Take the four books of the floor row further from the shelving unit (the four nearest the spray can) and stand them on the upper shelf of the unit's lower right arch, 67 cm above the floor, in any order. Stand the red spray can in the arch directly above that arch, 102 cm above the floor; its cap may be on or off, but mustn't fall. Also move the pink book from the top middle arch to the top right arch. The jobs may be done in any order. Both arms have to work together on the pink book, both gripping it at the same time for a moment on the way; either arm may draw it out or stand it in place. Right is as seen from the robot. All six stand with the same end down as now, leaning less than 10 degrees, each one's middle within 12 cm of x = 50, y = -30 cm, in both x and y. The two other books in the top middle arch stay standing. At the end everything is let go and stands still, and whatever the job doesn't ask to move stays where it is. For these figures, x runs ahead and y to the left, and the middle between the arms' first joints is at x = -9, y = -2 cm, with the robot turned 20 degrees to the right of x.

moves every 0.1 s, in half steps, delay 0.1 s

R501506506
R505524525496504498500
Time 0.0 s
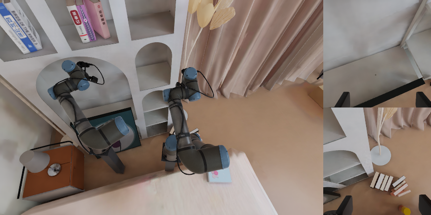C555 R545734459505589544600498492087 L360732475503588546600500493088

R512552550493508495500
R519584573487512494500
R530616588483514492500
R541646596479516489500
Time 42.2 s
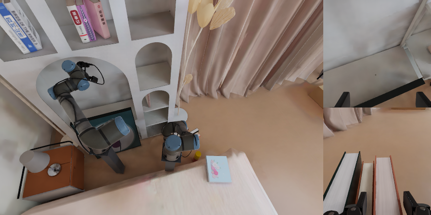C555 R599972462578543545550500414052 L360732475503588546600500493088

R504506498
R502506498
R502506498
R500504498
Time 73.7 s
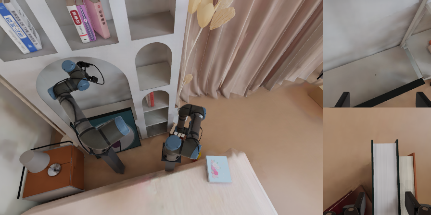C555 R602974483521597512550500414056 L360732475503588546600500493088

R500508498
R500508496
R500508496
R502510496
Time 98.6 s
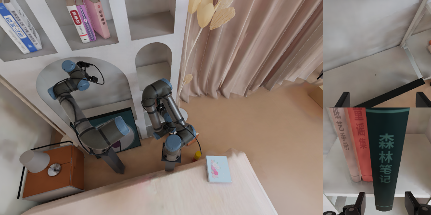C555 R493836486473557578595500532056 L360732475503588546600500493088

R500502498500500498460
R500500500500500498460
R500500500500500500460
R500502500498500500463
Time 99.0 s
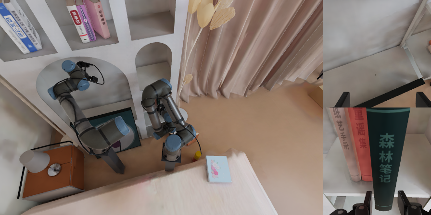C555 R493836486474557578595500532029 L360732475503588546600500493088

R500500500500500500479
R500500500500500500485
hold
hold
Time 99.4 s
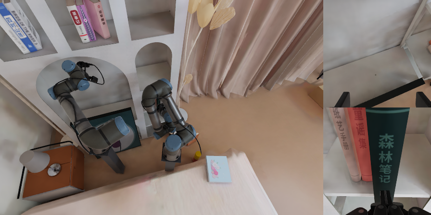C555 R493836486474557578595500532000 L360732475503588546600500493088

hold
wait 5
R497506510
R494510519500502500500
R490510529
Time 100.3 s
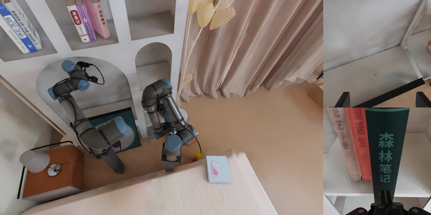C555 R493837487474557578595500532000 L360732475503588546600500493088

R492508529
R492502531
R490500531502502500500
R488496531
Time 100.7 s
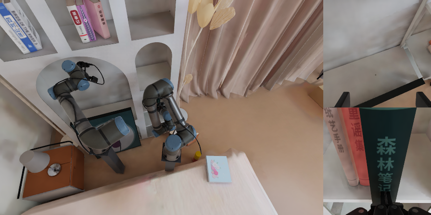C555 R491839492475558578595500531000 L360732475503588546600500493088

R488498531
R490498531
R490498531
R490496531
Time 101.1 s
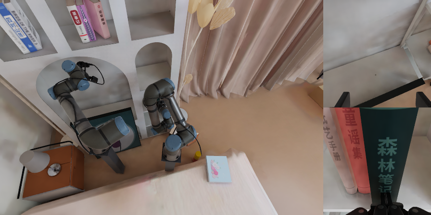C555 R490839498475557578595500530000 L360732475503588546600500493088

R488496531502502500500
R490498531
R490498531
R490498531
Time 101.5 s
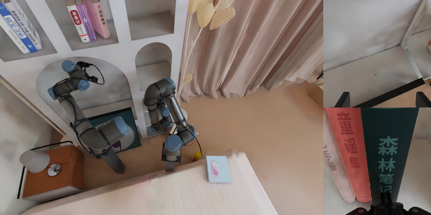C555 R488839503476557579596499530000 L360732475503588546600500493088

R490496533
R490496531
R490498529502502502500
R492498519
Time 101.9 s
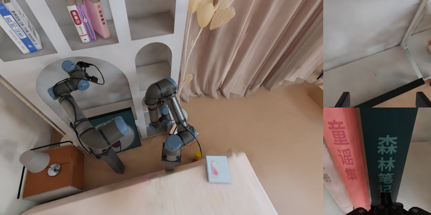C555 R486839509476557579596499529000 L360732475503588546600500493088

R494498519
R494498517
R496498516
R500490498
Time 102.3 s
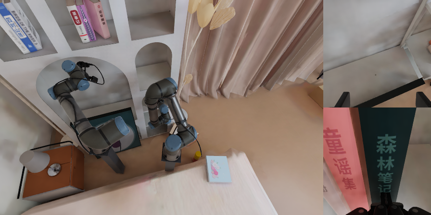C555 R485839512476556579596500529000 L360732475503588546600500493088

R504484486
R504476482
R502472486
R502468486
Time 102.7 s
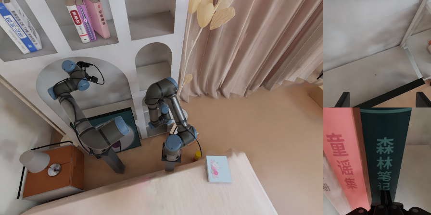C555 R486837510476556579596500529000 L360732475503588546600500493088

R502468486
R501478492
R500490498
hold
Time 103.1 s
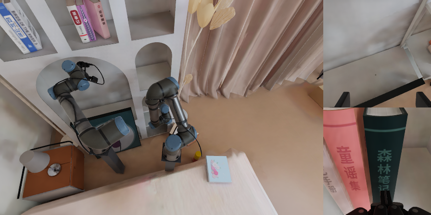C555 R487832508476556579596500529000 L360732475503588546600500493088

hold
R512516499498504500500
R545562497491516495500
R594626487481532492500
R637678470471544486500
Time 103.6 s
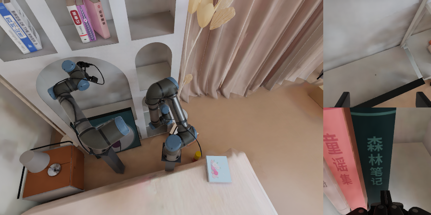C555 R492839508482559578597499523000 L360732475503588546600500493088

R667702448470552484500
R676700427470554480500
R670676412474550481500
R639636414480540483500
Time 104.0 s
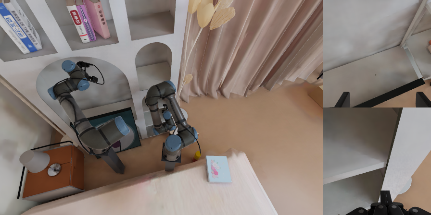C555 R521874498513573567599490492000 L360732475503588546600500493088

R592584439487526488500
R542536473495512493500
R511508493
hold
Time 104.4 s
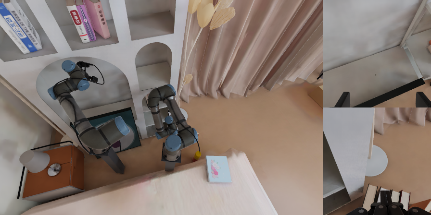C555 R536889488528577558596482478000 L360732475503588546600500493088

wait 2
R508512503500504502500
R531544510502514502500
R567592516503528504500
R603638514507542507500
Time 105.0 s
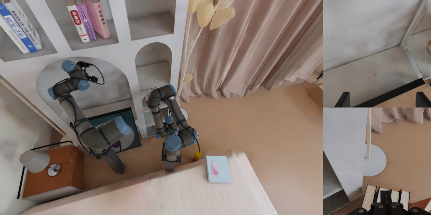C555 R540894489530577557595483473000 L360732475503588546600500493088

R632672504509552509500
R655694483509558509500
R666702458509562507500
R667700432511560507500
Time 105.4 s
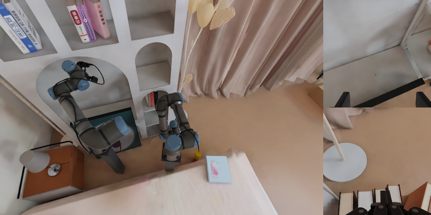C555 R564925489543576549581490443000 L360732475503588546600500493088

R651684414511558505500
R630658407509550505500
R597620417508540503500
R559576443506524503500
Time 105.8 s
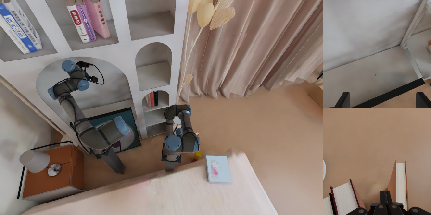C555 R591957474556574537557498418000 L360732475503588546600500493088

R525534473502510500500
R507508493
hold
hold
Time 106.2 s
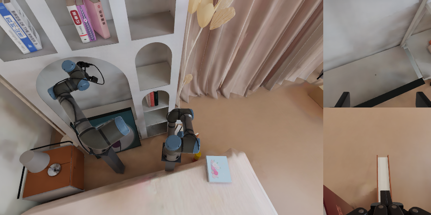C555 R596964469558574534551499414000 L360732475503588546600500493088

hold
R504510502500500500540
R508518503500500500540
R510526503500500500540
R510526503500500502529
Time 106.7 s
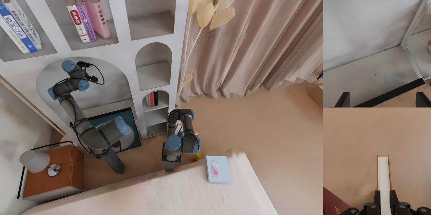C555 R597966469558574534551499414022 L360732475503588546600500493088

R510526503500500502516
R512526503
R508518503
R506516503
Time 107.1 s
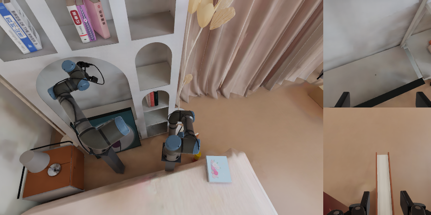C555 R599970470558575534551500414044 L360732475503588546600500493088

R506516503
R506518503
R506516503
R504514502
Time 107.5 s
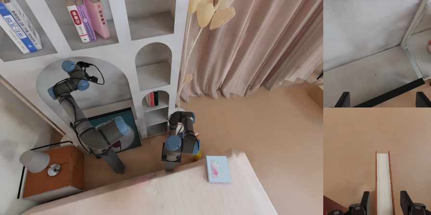C555 R600973471558575534551500414044 L360732475503588546600500493088

R506514503
R506512503
R506512503
R504510502
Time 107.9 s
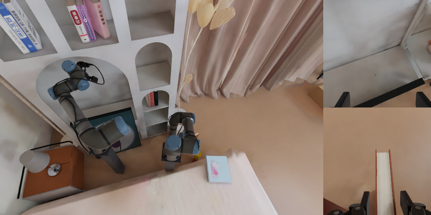C555 R601975471558575534551500414044 L360732475503588546600500493088

R502510500
R502510500
R502510500
R504508502
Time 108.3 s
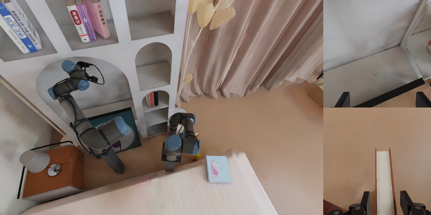C555 R601977472558575534551500414044 L360732475503588546600500493088

R502506500
R502506500
R502506500
R502506502
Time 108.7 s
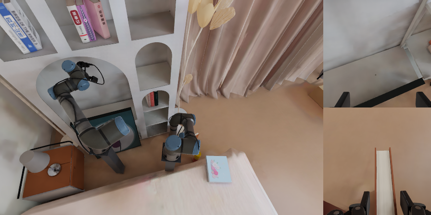C555 R602978472558575534551500414044 L360732475503588546600500493088

R502506500
R502506500
R502506500
R502506502
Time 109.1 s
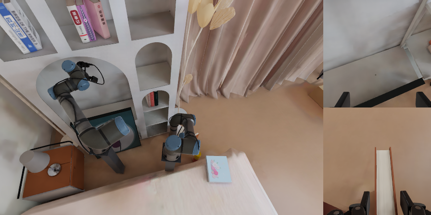C555 R602979472558575534551500414044 L360732475503588546600500493088

R502506500
R502506500
R502506500
R502504502
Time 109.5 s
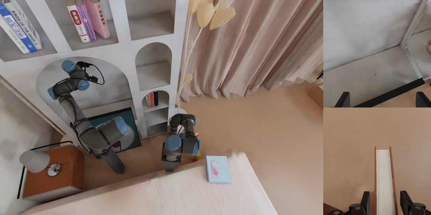C555 R602980472558575534551500414044 L360732475503588546600500493088

hold
hold
hold
hold
R500500500500500500460
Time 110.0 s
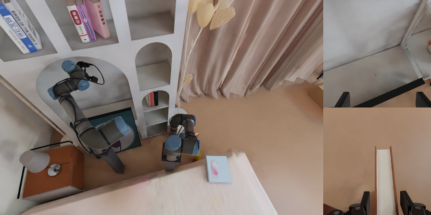C555 R602980472558575533551500414044 L360732475503588546600500493088

R500500500500500500460
R500500500500500500460
R500500500500500500471
R500500500500500500471
